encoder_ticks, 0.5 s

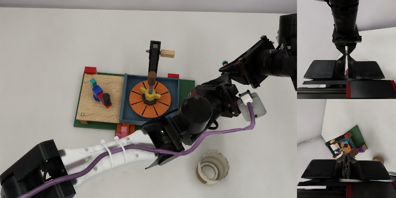R joints 3 91 87 -50 -19 56, 388 -203 224, 53 36 -77, -55 -55 -63, 9. L joints -62 115 84 31 -17 40, 348 -193 249, 71 -71 0, -55 -55 -63, 6. Camera -12 22 863, 44 -4 -90, -1 -100 4
2084,3084,3041,1477,1834,2687,9,1343,3357,3001,2402,1857,2500,6

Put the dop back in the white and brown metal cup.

2084,3084,3041,1478,1834,2688,32,1341,3358,3006,2399,1849,2499,0
